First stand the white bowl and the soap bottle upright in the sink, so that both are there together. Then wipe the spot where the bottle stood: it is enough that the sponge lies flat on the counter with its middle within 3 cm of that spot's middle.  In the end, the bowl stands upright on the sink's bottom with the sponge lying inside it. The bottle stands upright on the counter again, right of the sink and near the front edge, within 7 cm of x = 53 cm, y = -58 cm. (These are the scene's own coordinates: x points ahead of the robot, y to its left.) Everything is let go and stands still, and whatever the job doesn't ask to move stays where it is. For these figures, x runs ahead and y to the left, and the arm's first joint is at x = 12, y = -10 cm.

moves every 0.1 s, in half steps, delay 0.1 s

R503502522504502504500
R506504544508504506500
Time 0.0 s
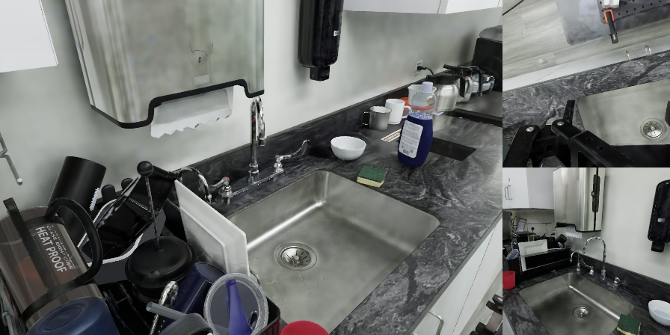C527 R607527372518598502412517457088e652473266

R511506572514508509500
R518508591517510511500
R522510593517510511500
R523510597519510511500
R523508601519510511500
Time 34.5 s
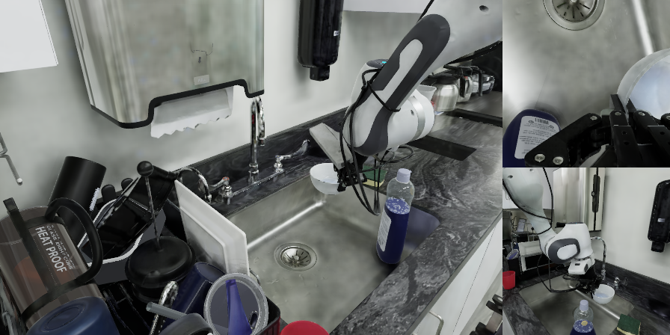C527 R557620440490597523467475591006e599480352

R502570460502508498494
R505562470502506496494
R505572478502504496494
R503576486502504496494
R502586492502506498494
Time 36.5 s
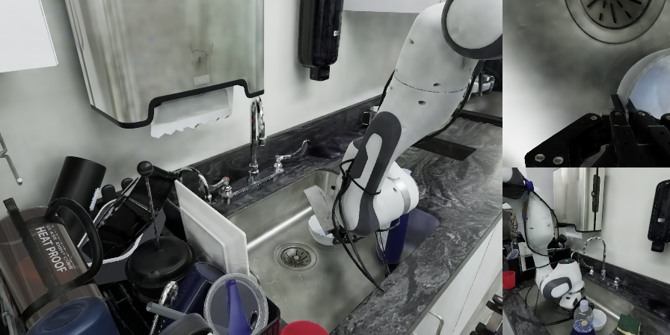C527 R556659434494597525476474594006e584506364

R498508494
R498502494
R498500494
R498500494
R498500494
R500500494
R500500494
R500500494
R502500494
R502500494
R502500494
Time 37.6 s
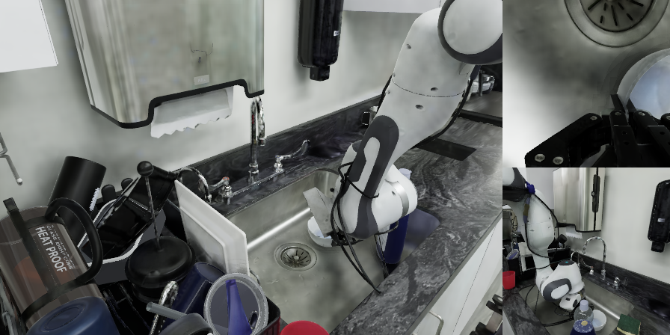C527 R555661434493596526476474593006e584507364

R502500496
R502500496
R502500496
R502500496
R502500496
R502500496
R502500496
R502500496
R502500496
R502500496
R502500496498500498525
R502500496498502498525
R502500498498502498523
R502496504500502500513
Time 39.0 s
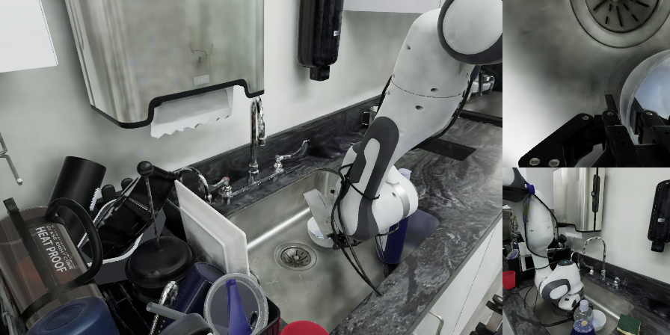C527 R556661433494597525476474594022e583507364

R502496510
R502494510
R502496510
R500496508
R498496506
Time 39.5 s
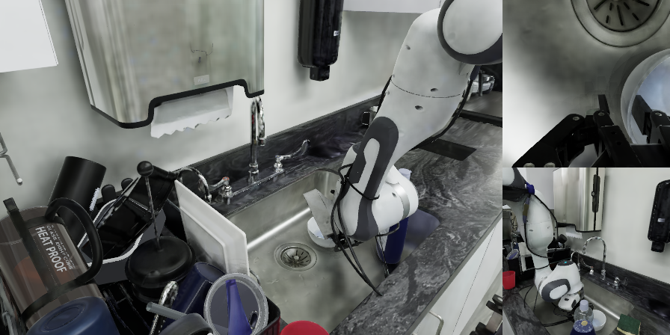C527 R556661433494597525476474594031e583507364

R498498504
hold
hold
R502480494
R504460490
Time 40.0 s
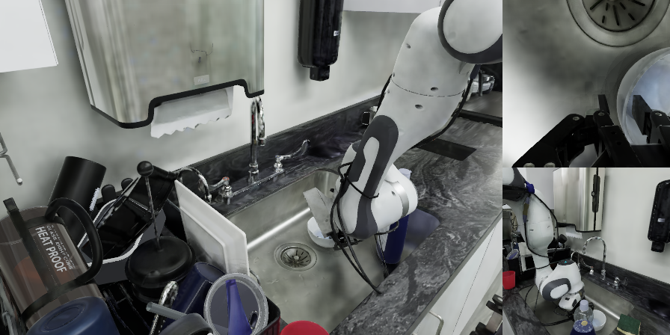C527 R556660434494597525477474594031e584506363

R507420484498498498540
R513386475498496498540
R521358487496488496540
R528344497494480494540
R535340510492472494534
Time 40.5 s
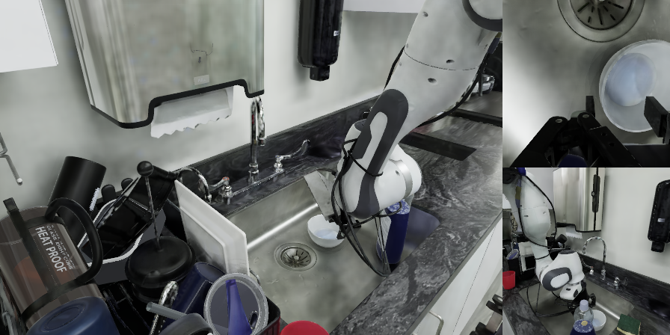C527 R556646435494597524475475594059e588496359

R541342522492468494524
R544348532492464492514
R542354536492462492505
R530376545490456490500
R521396553490450490500
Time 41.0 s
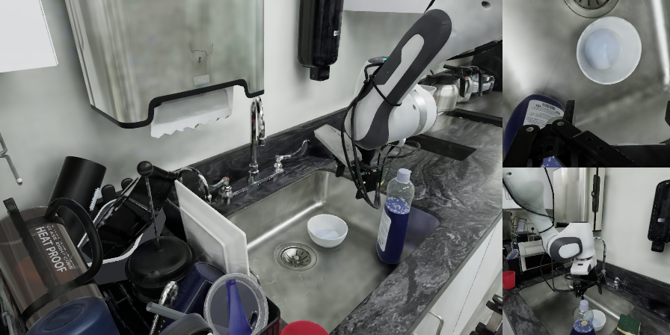C527 R563617441494598517458482589088e601479351

R521440565490446490500
R524480575490444490500
R536514582490450490500
R544536590492456490500
R550546594494462492500
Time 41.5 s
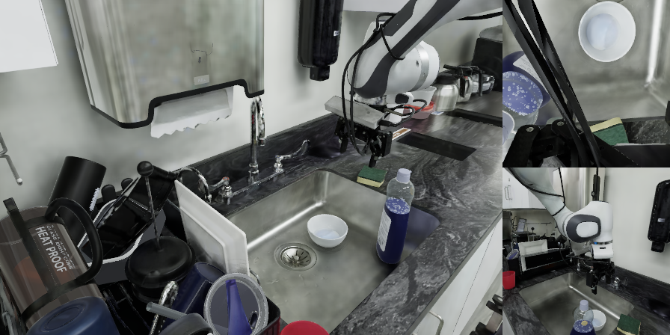C527 R569604451495600508433491574088e608477352

R555550596494466492500
R556548593494468492500
R556546593496470494500
R540538574498478496500
R535544566498480496500
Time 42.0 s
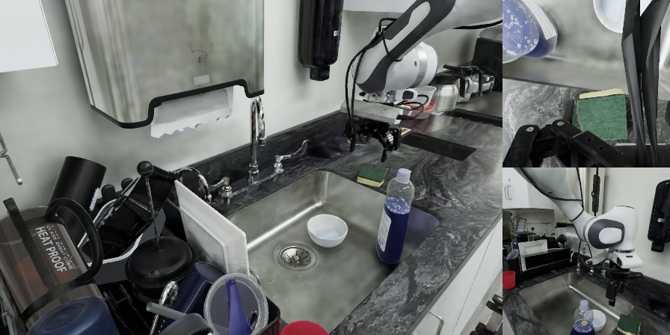C527 R580609464497600502420497560088e611486362

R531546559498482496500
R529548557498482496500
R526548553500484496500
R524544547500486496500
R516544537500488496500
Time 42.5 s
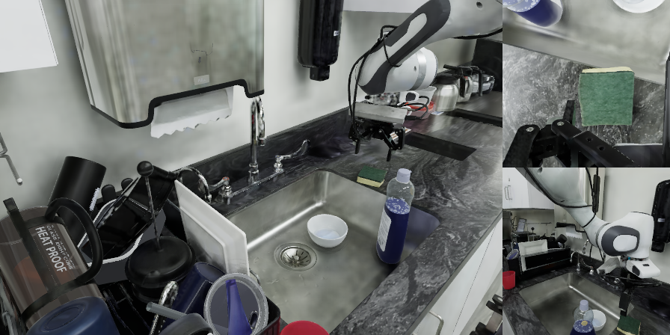C527 R586614471498600500416499554088e612492368

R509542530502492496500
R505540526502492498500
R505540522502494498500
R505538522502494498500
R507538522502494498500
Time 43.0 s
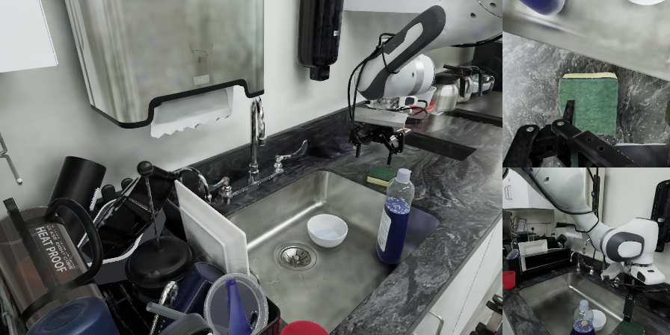C527 R588618474499600499414500551088e612496371

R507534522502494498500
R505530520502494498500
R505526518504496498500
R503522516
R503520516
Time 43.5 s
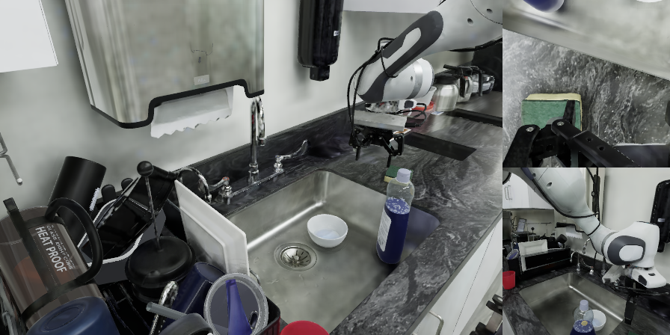C527 R588620474499600498414500551088e612498372

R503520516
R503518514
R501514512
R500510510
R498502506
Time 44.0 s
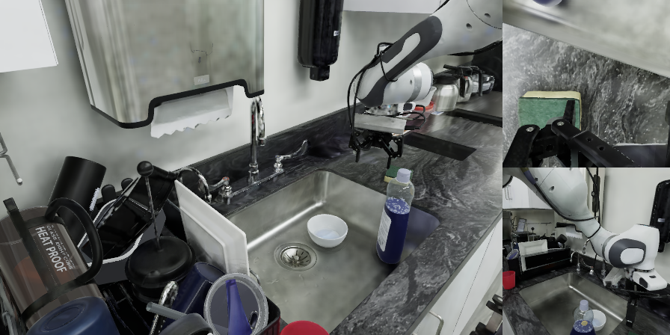C527 R589623476500600499413501549088e612500373

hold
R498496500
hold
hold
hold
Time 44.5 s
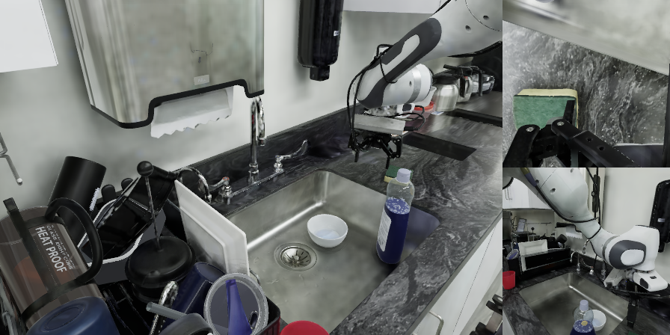C527 R589623477500600500413500549088e613500374

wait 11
R530498497506500496500
R558496495510500494500
R558496495510500494500
R564496493512502493500
R560494493512500493500
R556494491512500491500
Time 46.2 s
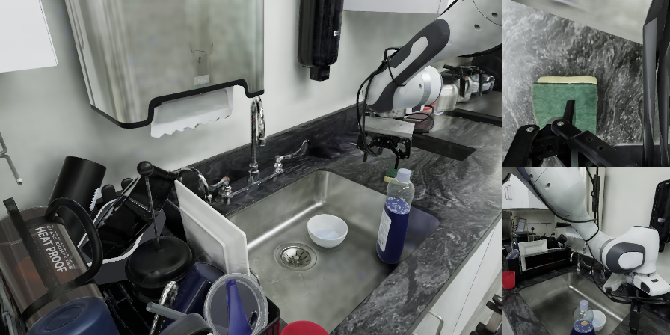C527 R596623477503600506414500550088e614498372

R550494492510500494500
R542494492508500494500
R534494494506500496500
R528496497506500496500
R526496497506500496500
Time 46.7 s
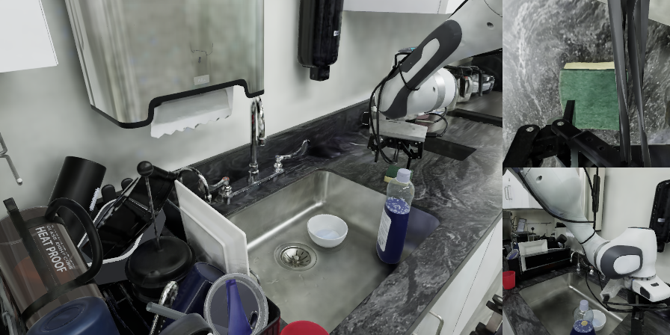C527 R604623476506599511414500550088e615495370

R526496499506500496500
R526496499506500496500
R522496499504500496500
R516496499
R510496500
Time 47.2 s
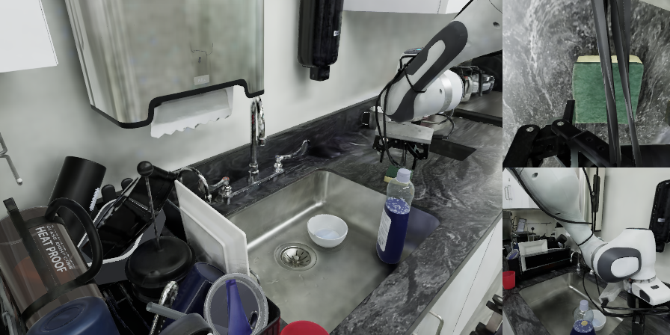C527 R608623476508599514414500551088e616493370

R506496500
R504496502
R504498502
hold
hold
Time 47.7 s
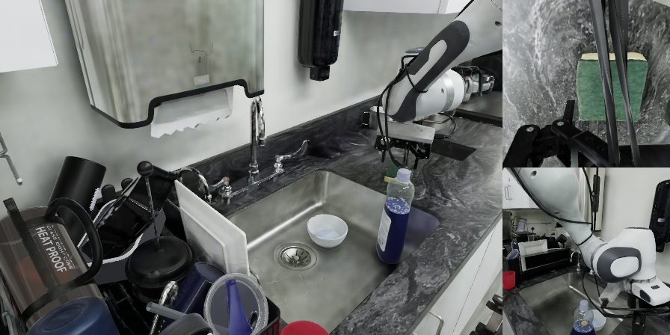C527 R609622476509599514414500551088e616493369

hold
hold
hold
hold
hold
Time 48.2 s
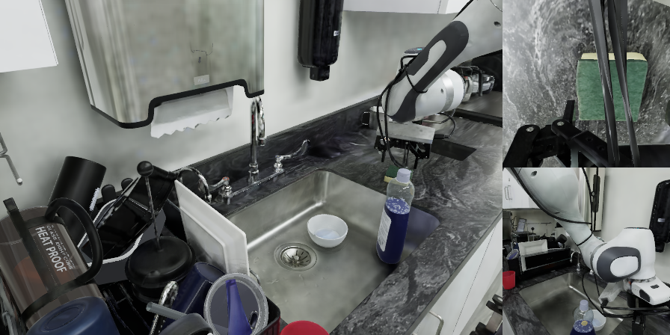C527 R609622476509599514414501551088e616493369

R500512500
R500526500
R502534500
R502542502
R502544506
R502542508
R502540508
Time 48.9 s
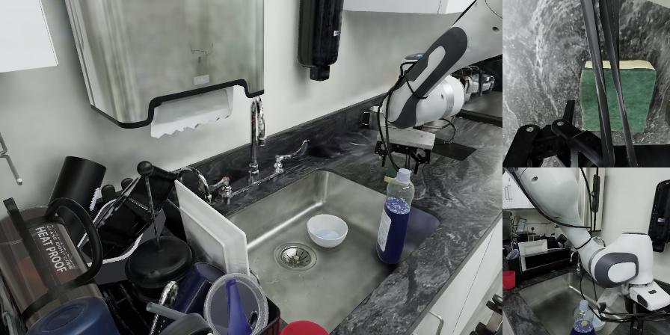C527 R610626475509599514414501550088e615494370

R502536510
R502532510
R501530512
R501526512
R501522514
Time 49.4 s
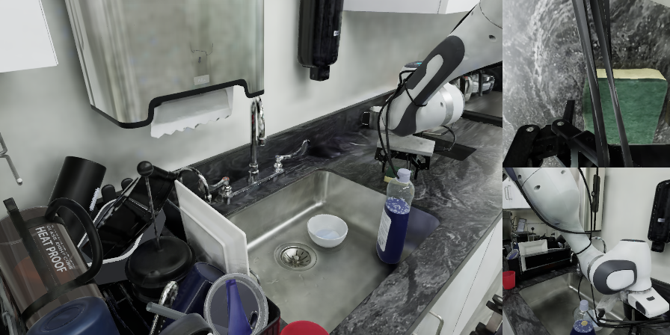C527 R610630474509599514414501550088e615496371

R501518514
R501514514
R499514514
R499512514
R499512514502502500460
R499512514502502500460
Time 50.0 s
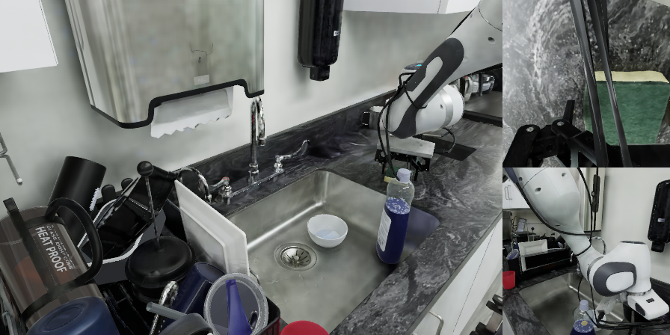C527 R610631474509599514414501550086e615497372

R499510512500500500460
R500506508500500500460
R500506504500500500460
R502504500500500500460
R502504498500500500460
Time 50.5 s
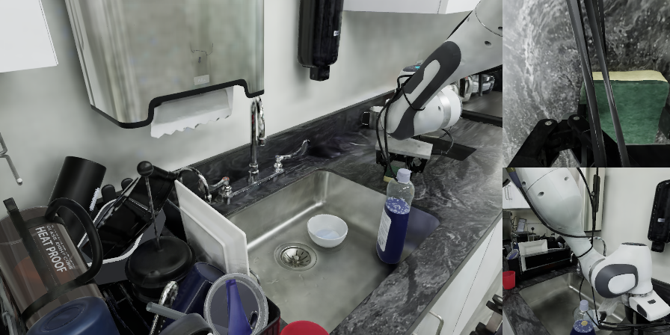C527 R610632476509598515414500551067e615498373

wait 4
R500486496
R500470494
R500456492
R500442492
R500438492
R499438488
R499448482
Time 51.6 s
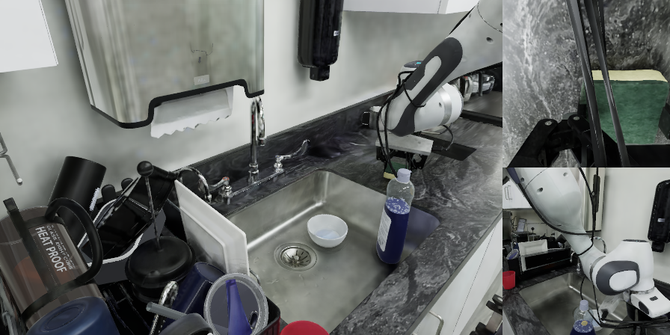C527 R610629478509598517414499551067e615497372

R499460476494500500490
R501468474494500500490
R501472474494500500490
R501474474494500500490
R499474474494500500490
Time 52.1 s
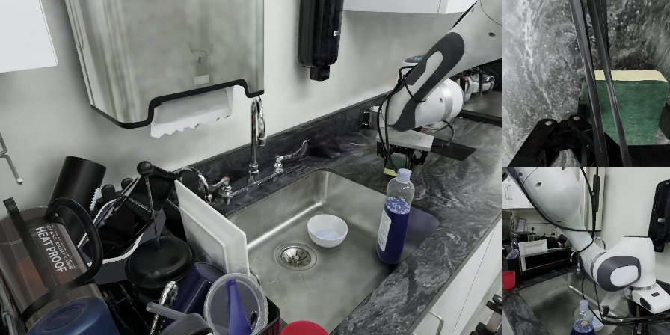C527 R610627478509598517414499551067e615496371

R499474478
R497480482
R495488488
R494498494
R494504500
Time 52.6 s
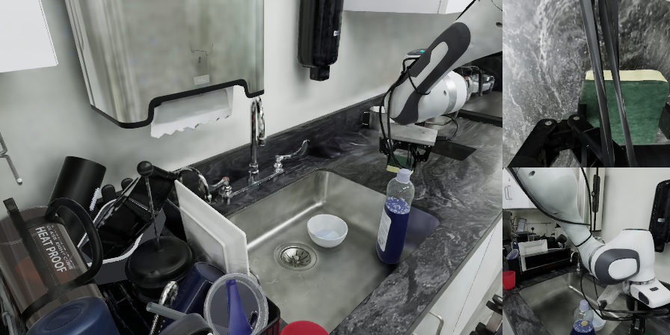C527 R611623475509598515414500552067e616492369

R496508502
R498506506
R498506506
R498504508
R498504508
R498504508
R498504508
R498504508
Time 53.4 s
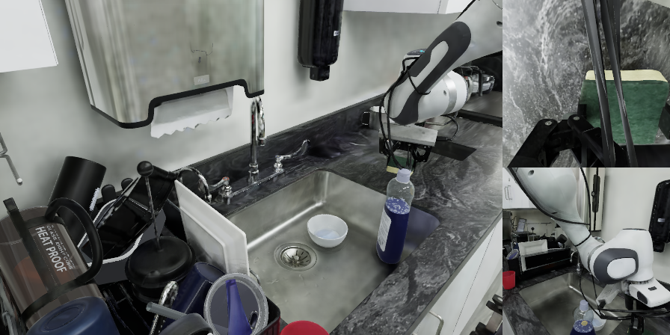C527 R610623474509599514414501551067e616492369

R500504508
R500504508
R500502506
R500500504
hold
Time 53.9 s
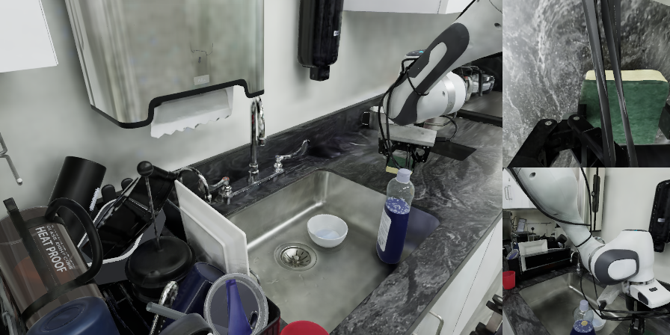C527 R610623475509599515414500551067e616493369

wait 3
R515502515
R528504533
R545508556
R555514569
R549516566
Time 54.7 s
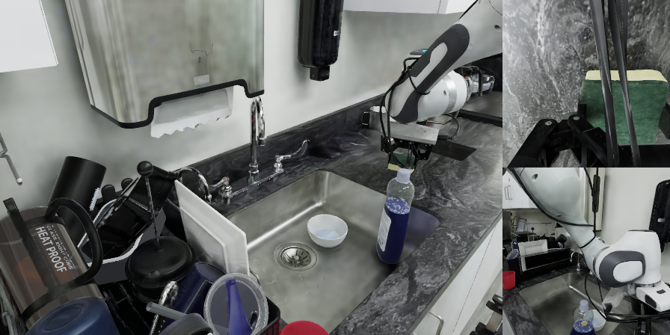C527 R614623480509598516414499551067e617495371

R545524564
R539530562
R531544557
R524552549
R516546535
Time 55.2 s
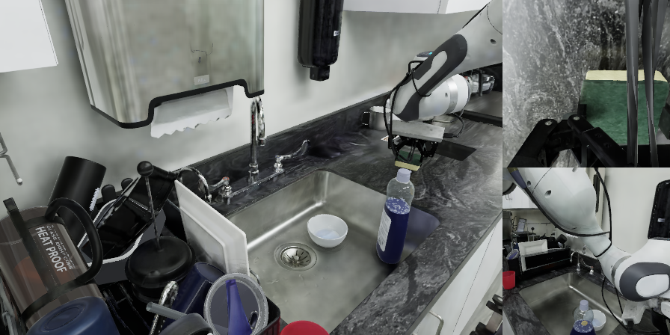C527 R623627490509598516414499551067e621505377

R513540531
R513528529
R511518524
R513514523
R515516519
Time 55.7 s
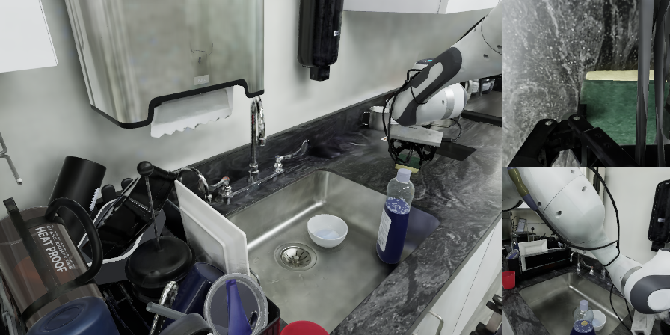C527 R626632496509598516414499551067e622513380

R515516519
R513516513
R511516512
R513514511
R513514513
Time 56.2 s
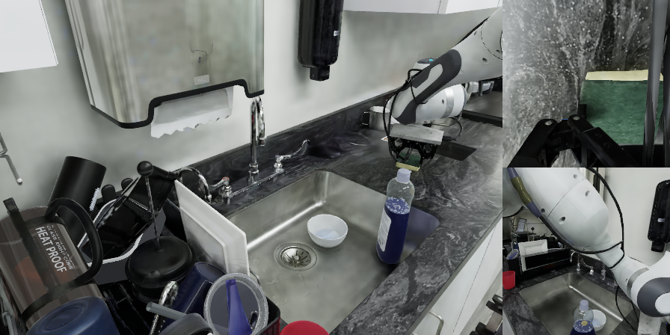C527 R628632499509598516414499551067e623516382

R513514513
R510514508
R508514504
R506514500
R504514498
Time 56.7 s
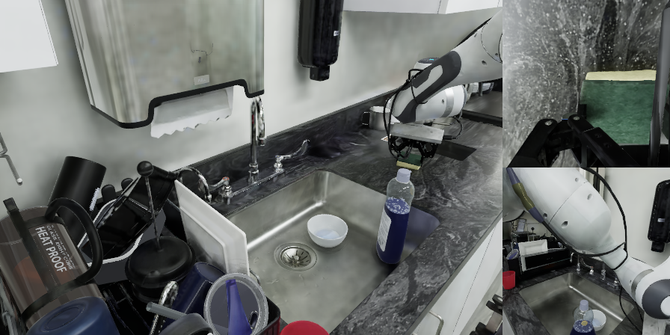C527 R629632501509598516414499551067e624518382

R504512498
R504512496
R504512496
R504512496
R504512496
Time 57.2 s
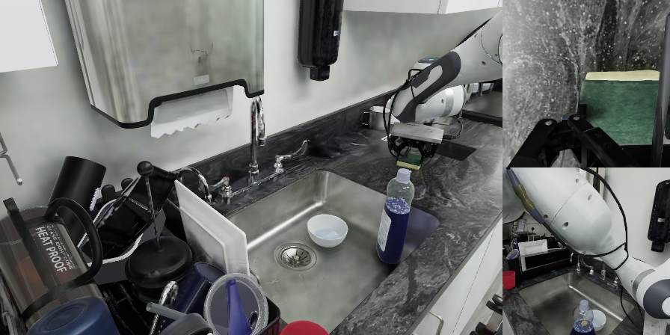C527 R629632501509598516414499551067e624518382

R494490490
R485470485
R456446464498496500490
R429422443498494498490
R412424424498492498490
R408434414498490496490
R414450408498492496490
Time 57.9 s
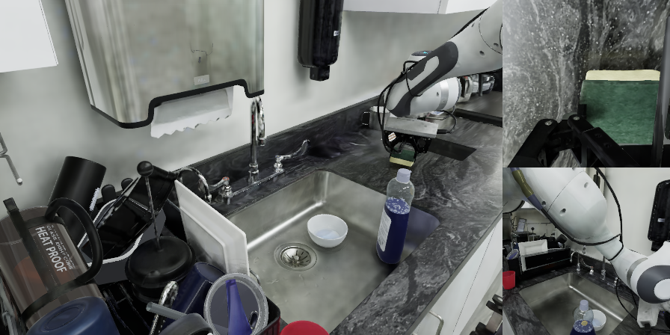C527 R620627498507599515412499548067e621513380

R442466423
R448472424502496496490
R449474426504496496490
R440472423504494496490
R449472432504496496490
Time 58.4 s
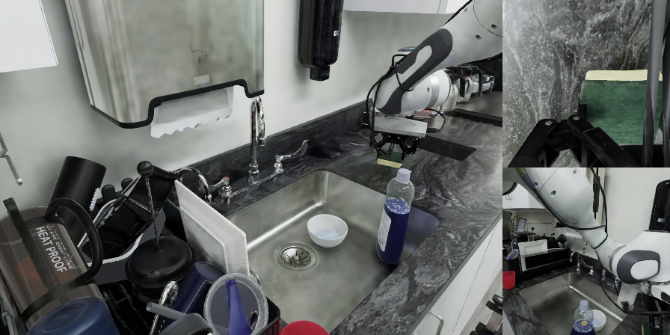C527 R606624488506599514409499542067e616503375

R445470433504496496490
R441468431504496496490
R434468425506494496490
R447470436506496496490
R445470433506496496490
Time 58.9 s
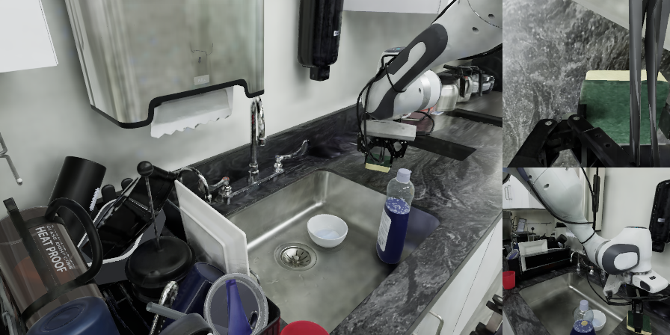C527 R593622479505599514407500537067e611497371

R445470431506496496490
R439470427506494496490
R451472436504496498490
R447470436504496498490
R445470435506496498490
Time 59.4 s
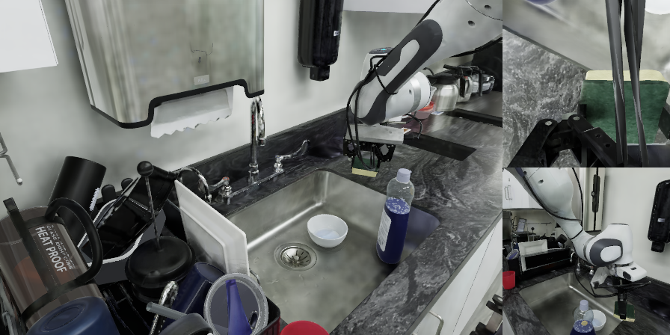C527 R581621470505599514406500533067e607492366

R439470431506494498490
R449472438506496498490
R447476436506496498490
R445478435506494498490
R439482431506494498490
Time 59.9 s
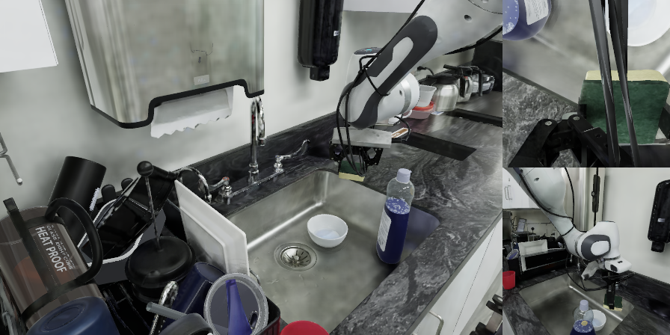C527 R569620461504599514404500528067e603489362

R451482440506496498490
R453498442506496498490
R455516446506494498490
R453532444506494500490
R464526456506496500490
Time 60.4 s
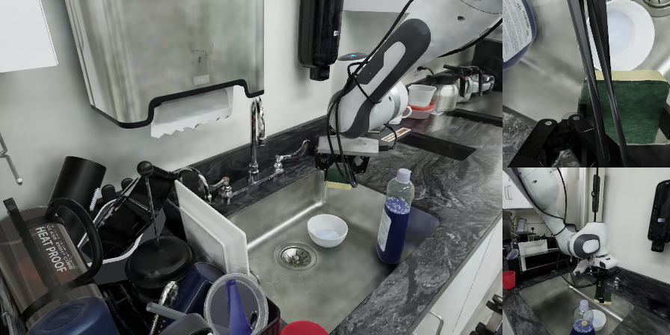C527 R558622452504599514403501523067e599488360

R475546469506498500490
R485562479508498500490
R487578485508498500490
R491566488508498498490
R496566492506498498490
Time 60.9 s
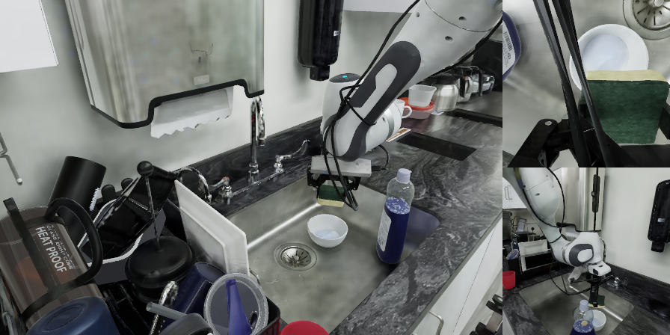C527 R553633447503599514402500520067e595493361

R496556502508500498490
R498550508508500498490
R498546510508500498490
R496538510508500498490
R496530510508500500490
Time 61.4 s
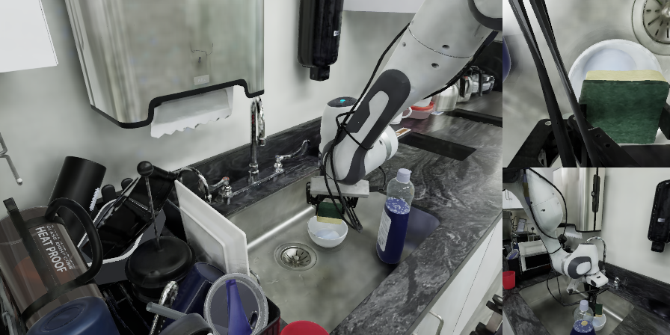C527 R553646445503599513402500518067e592500365

R496522508508500500490
R498516508508500498490
R498512508508500498490
R498510508508500498490
R498510508508502498490
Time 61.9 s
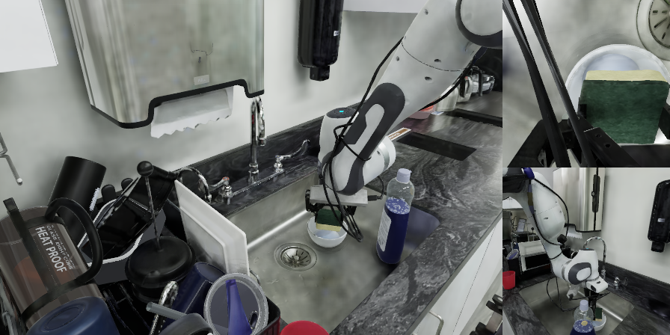C527 R552651446503599514402500518067e591504367

R498508506508502498490
R498502506508502498490
R496496506508500500490
R496492506508500500490
R498490504508500500490
